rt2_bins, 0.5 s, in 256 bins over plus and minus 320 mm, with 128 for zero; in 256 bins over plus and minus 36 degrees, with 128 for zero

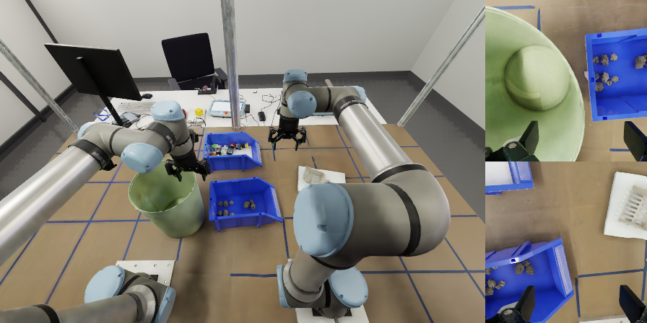R 487 -242 307, -15 0 -99, -9 -100 2, 88. L 327 131 323, 0 0 -100, 0 -100 0, 88. Camera -100 -70 917, 65 2 -76, -1 -100 -3

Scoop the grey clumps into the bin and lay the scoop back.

0 128 128 128 128 128 128 0 128 128 129 128 128 128 0
